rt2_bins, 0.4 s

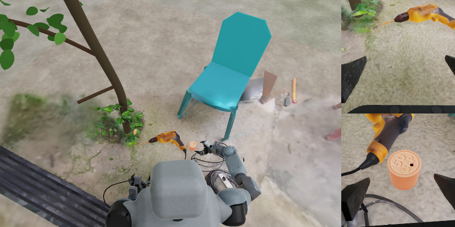R 542 -224 86, 47 64 -61, 81 -59 0, 90. L 303 197 244, 81 -14 -57, -17 -99 1, 101. Camera -108 23 1607, 54 -3 -84, -7 -100 -1

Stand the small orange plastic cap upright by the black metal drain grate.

0 130 129 128 128 127 128 32 128 128 128 128 128 128 0
